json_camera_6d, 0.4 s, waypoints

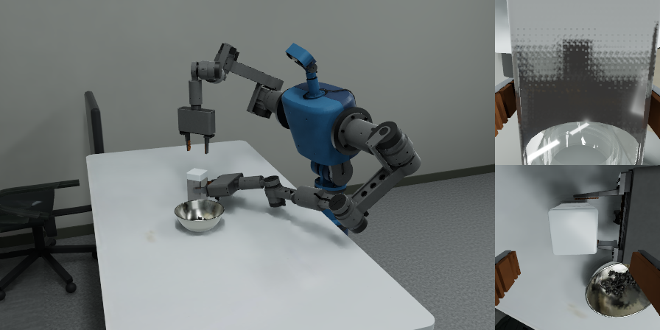R -184 -60 1947, 0 94 34, 90 15 -41, 68. L -174 83 1991, -89 9 45, -40 31 -86, 68. Base. Head -14 45. Camera 826, 0 -94 -34
{"right": {"position": [-0.184, -0.060, 1.947], "rotation": [0.440, -0.306, 0.844, 0.898, 0.149, -0.415], "gripper": 0.068}, "left": {"position": [-0.174, 0.083, 1.991], "rotation": [0.218, 0.945, 0.243, -0.399, 0.314, -0.862], "gripper": 0.068}, "base": [0.000, 0.000, 0.000], "head": [-0.243, 0.787]}

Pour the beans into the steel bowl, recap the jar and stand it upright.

{"right": {"position": [-0.181, -0.085, 1.950], "rotation": [0.447, -0.302, 0.842, 0.894, 0.152, -0.421], "gripper": 0.068}, "left": {"position": [-0.143, 0.067, 1.971], "rotation": [0.224, 0.943, 0.246, -0.397, 0.319, -0.861], "gripper": 0.068}, "base": [0.000, 0.000, -0.001], "head": [-0.242, 0.785]}
